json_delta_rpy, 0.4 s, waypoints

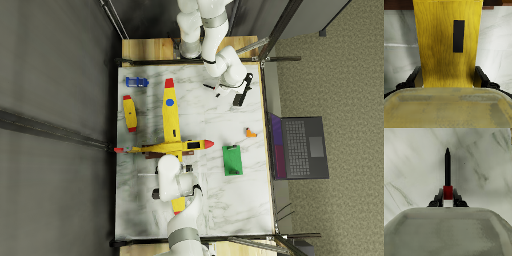R -136 -285 45, 18 -8 -98, -41 -91 0, 16. L 90 138 129, -1 9 -100, -100 -6 1, 76. Camera 16 134 1284, -1 -17 -98, -100 3 0

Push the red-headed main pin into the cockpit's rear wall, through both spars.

{"right": {"position": {"x": 11.4, "y": 142.9, "z": 53.6}, "rotation": {"roll": 1.3, "pitch": -0.2, "yaw": 13.1}, "grip": 0.00}, "left": {"position": {"x": 0.0, "y": 0.1, "z": -0.1}, "rotation": {"roll": 0.1, "pitch": 0.0, "yaw": 0.0}, "grip": 0.39}}
